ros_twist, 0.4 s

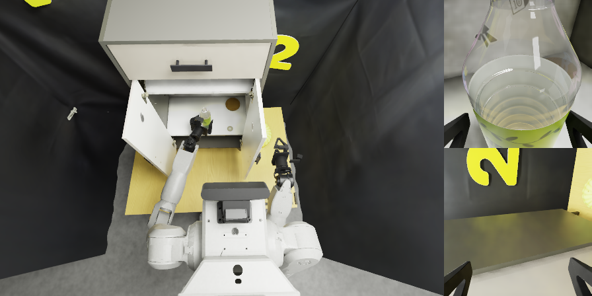R 445 -257 542, 94 -3 -34, -34 -3 -94, 89. L 670 130 418, 89 -37 -25, -38 -92 -1, 89. Camera 60 31 1607, 33 0 -94, -2 -100 -1

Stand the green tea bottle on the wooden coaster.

right_twist: {linear: {x: 0.000, y: 0.000, z: 0.000}, angular: {x: 0.00, y: 0.00, z: 0.00}}
right_gripper: {position: 0.090}
left_twist: {linear: {x: -0.002, y: 0.002, z: 0.002}, angular: {x: -0.02, y: 0.01, z: 0.01}}
left_gripper: {position: 0.036}
